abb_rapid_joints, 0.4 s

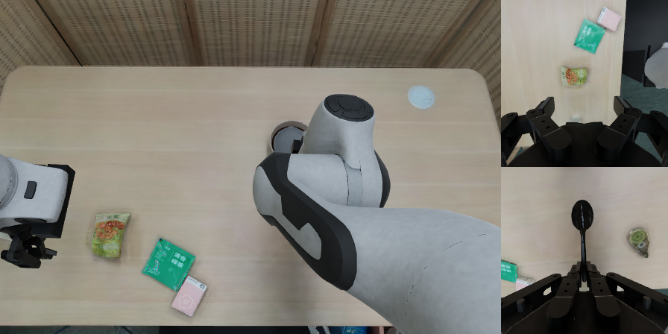R joints 28 -4 -19 -147 9 129 -35, 374 -167 138, -25 10 -96, -14 -99 -7, 7. L joints 0 -41 -1 -155 1 113 46, 326 253 299, -1 2 -100, -100 3 1, 85. Camera 199 -63 888, 36 0 -93, 0 -100 0
T_ROB_R: MoveAbsJ [28.0,-4.1,-19.4,-147.0,8.7,129.2,-34.8], vmax, fine, tool0;
T_ROB_R: g_MoveTo 6.7;
T_ROB_L: MoveAbsJ [0.0,-40.8,-0.6,-154.6,1.1,113.3,45.9], vmax, fine, tool0;
T_ROB_L: g_MoveTo 85.0;

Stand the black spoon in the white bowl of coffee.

T_ROB_R: MoveAbsJ [24.4,14.1,-20.8,-121.3,18.0,106.7,-34.9], vmax, fine, tool0;
T_ROB_R: g_MoveTo 0.1;
